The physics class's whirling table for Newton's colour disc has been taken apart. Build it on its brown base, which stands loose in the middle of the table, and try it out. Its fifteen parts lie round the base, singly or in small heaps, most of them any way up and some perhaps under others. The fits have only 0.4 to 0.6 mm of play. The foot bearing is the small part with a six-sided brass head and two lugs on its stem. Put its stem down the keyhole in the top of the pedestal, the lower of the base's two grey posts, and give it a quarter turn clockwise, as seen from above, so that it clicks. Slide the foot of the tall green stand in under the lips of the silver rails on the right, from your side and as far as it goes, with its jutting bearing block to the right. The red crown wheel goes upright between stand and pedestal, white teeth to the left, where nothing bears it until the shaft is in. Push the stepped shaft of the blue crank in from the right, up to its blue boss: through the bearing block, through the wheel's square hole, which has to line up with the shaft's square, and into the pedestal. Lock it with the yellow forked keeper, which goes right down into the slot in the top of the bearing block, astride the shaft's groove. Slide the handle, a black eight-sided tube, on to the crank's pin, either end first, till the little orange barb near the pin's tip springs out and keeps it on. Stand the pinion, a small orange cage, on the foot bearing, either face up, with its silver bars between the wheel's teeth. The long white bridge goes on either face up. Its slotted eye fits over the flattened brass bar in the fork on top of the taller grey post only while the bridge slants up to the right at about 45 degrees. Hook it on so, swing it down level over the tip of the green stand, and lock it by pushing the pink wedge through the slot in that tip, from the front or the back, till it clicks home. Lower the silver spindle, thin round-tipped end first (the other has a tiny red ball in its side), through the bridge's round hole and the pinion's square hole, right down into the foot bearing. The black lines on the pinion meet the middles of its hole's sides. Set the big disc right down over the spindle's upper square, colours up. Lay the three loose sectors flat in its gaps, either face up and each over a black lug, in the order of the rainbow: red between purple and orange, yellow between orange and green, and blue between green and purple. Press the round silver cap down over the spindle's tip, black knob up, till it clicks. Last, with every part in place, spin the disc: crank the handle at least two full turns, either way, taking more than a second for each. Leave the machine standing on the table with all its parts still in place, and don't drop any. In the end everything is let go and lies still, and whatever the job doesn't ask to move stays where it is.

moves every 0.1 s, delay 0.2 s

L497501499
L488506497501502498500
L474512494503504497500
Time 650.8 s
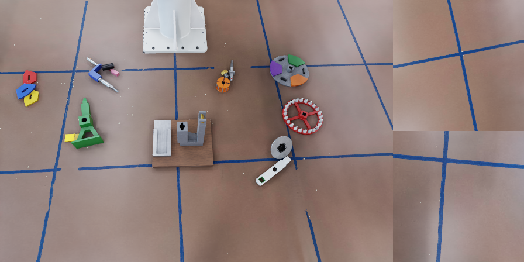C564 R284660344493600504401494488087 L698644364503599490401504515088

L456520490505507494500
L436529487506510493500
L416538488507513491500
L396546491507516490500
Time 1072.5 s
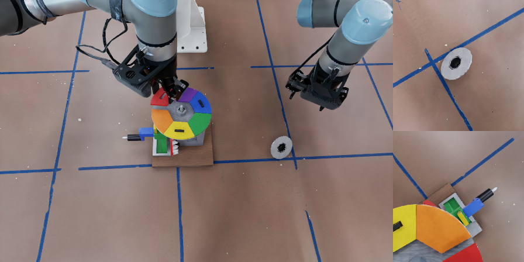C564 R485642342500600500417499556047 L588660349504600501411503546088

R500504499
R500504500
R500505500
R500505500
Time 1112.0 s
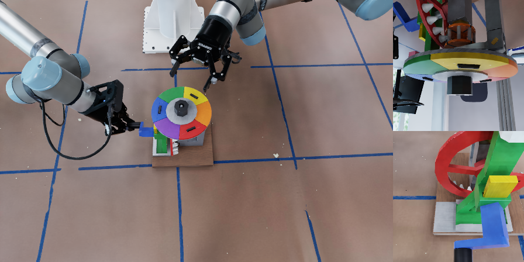C564 R457683342550587502503500400023 L498626338455525414588500453088

R499468496
R499470490
R499472486
R499476482
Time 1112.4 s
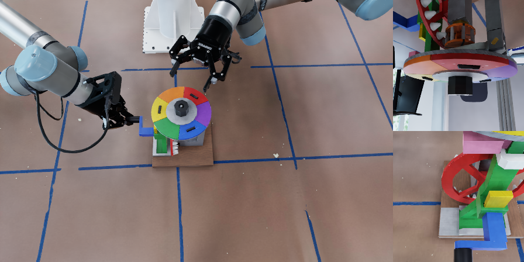C564 R457675342550586502503500400023 L498626338455525414588500453088

R499480480
R499484481
R499488480
R499492478
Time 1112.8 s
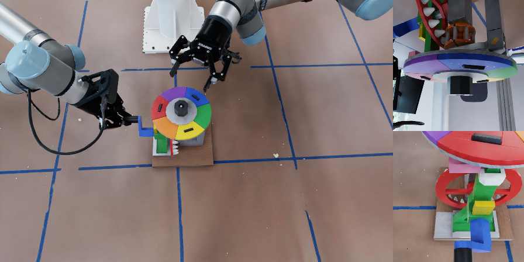C564 R457670338550586502504500400023 L498626338455525414588500453088

R499494480
R499498478
R499500478
R499501479
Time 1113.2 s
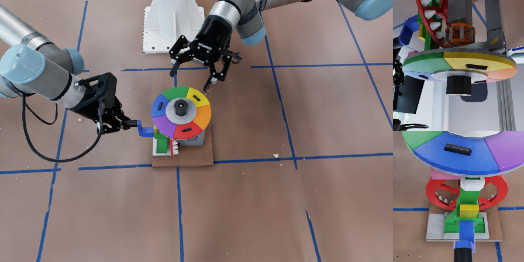C564 R457668334550586502504500400023 L498626338455525414588500453088

R500504479
R500507479
R500508481
R500511482
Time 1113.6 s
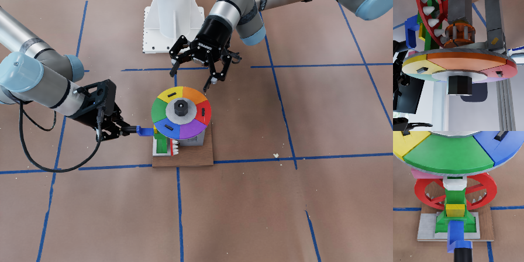C564 R457669329550586502503500400023 L498626338455525414588500453088

R500513483
R499513486
R499516488
R499518489
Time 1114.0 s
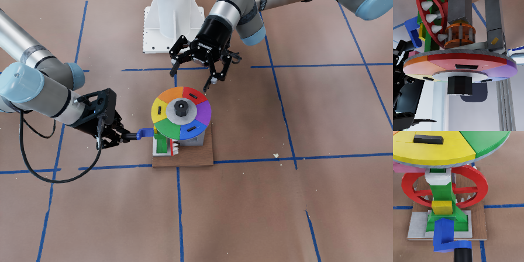C564 R457672325550586502503500400023 L498626338455525414588500453088

R499517491
R499519494
R500521497
R500520499
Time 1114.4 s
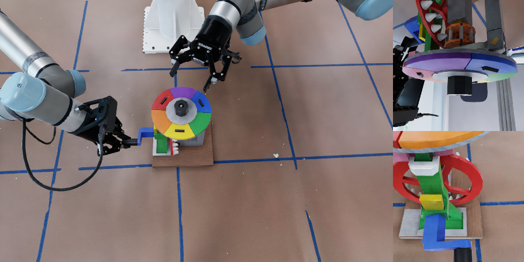C564 R457676322550586502504500400023 L498626338455525414588500453088

R500521502
R500522504
R500520505
R500519509
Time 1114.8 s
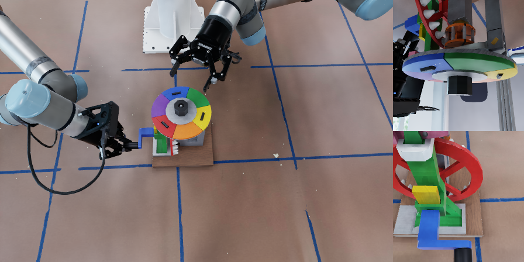C564 R457681322550586502504500400023 L498626338455525414588500453088

R500519511
R499517512
R499516515
R499514518
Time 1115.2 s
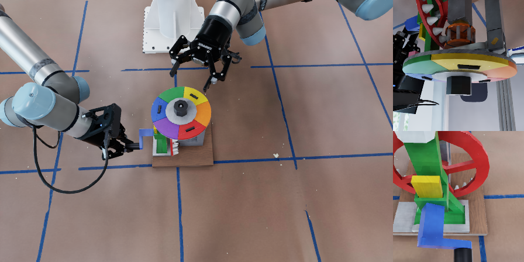C564 R458685324550586501503500400023 L498626338455525414588500453088

R499512517
R499509520
R499507521
R499505520
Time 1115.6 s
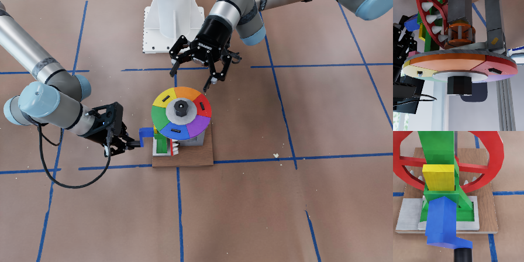C564 R457689328550586502503500400023 L498626338455525414588500453088

R499502521
R499500522
R499498521
R499494523
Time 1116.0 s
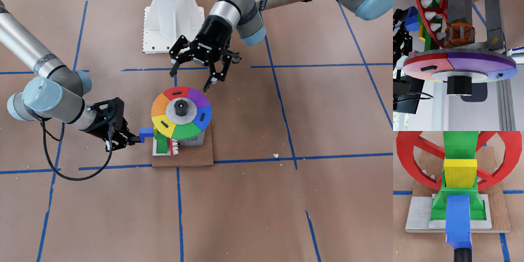C564 R457690332550586502503500400023 L498626338455525414588500453088

R499490524
R499485524
R499481523
R499477520
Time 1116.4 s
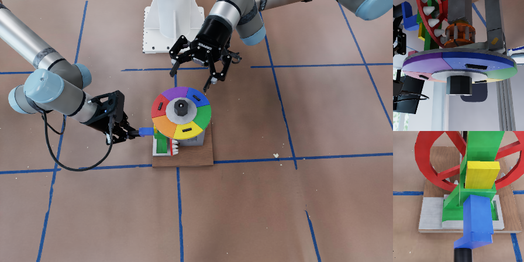C564 R457688338550587502503500400023 L498626338455525414588500453088

R499474517
R499472512
R499470507
R499469501
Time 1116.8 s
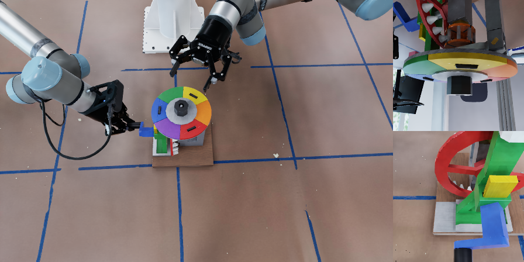C564 R457683342550586502503500400023 L498626338455525414588500453088

R499468496
R499470490
R499471486
R499477485
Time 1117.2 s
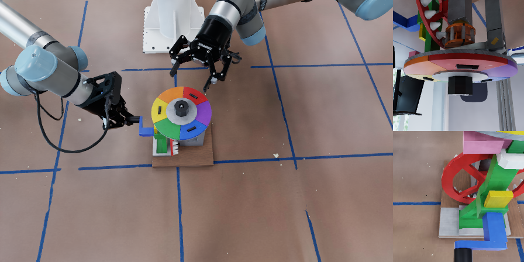C564 R457676342550586502503500400023 L498626338455525414588500453088

R499483486
R499487487
R499491489
R499493490
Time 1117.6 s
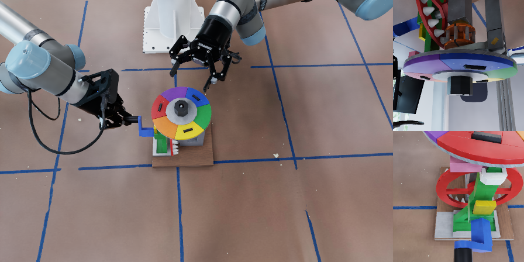C564 R457671339550586502504500400023 L498626338455525414588500453088

R499495491
R499496492
R499497493
R499498493
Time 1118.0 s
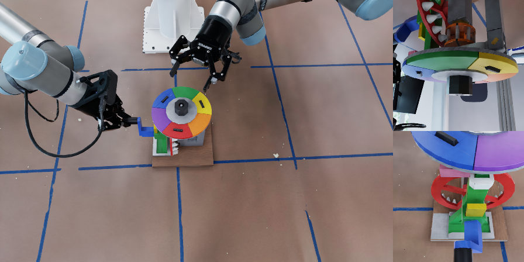C564 R457669337550586502504500400023 L498626338455525414588500453088

R499498493
R499498494
R499498494
R499499495
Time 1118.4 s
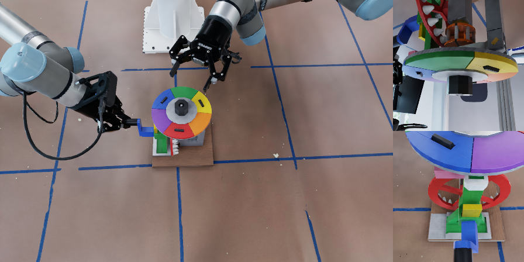C564 R457669336550586502504500400023 L498626338455525414588500453088

R499499495
R499499495
R499499495
R499499495
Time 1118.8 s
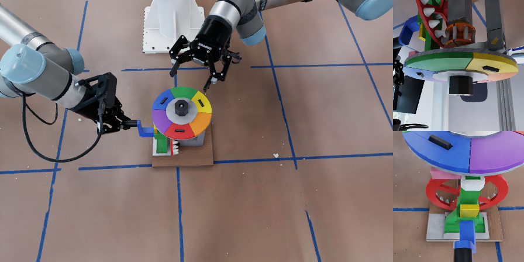C564 R457669335550586502503500400023 L498626338455525414588500453088

R499498495
R499498495
R499498495
R499499495
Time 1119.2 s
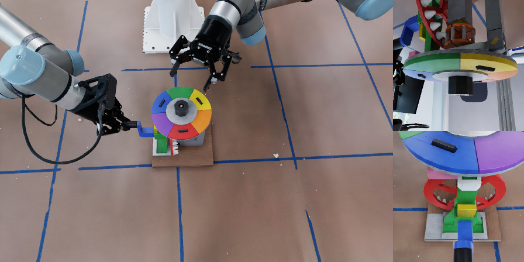C564 R457668334550586502503500400023 L498626338455525414588500453088

R499499495
R499499496
R499499497
R499499498
